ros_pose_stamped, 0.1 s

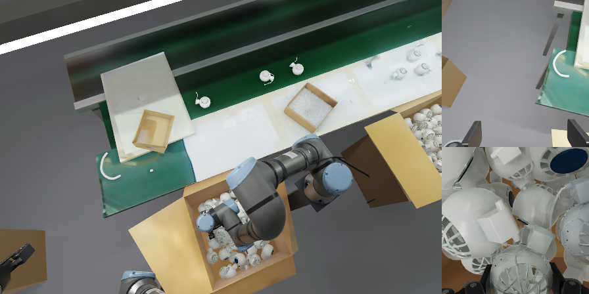R 163 44 -112, 0 0 -100, -97 24 0, 61. L 372 537 544, 49 0 -87, 2 -100 1, 87. Camera 81 22 1379, 26 -18 -95, -57 -82 0
right_pose: {position: {x: 0.1633, y: 0.0444, z: -0.1118}, orientation: {x: 0.617, y: -0.787, z: 0.002, w: 0.001}}
right_gripper: {position: 0.0612}
left_pose: {position: {x: 0.3723, y: 0.5367, z: 0.5445}, orientation: {x: 0.968, y: 0.013, z: 0.252, w: 0.002}}
left_gripper: {position: 0.0872}

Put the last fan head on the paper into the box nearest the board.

right_pose: {position: {x: 0.1637, y: 0.0444, z: -0.1103}, orientation: {x: 0.617, y: -0.787, z: 0.002, w: 0.001}}
right_gripper: {position: 0.0273}
left_gripper: {position: 0.0873}
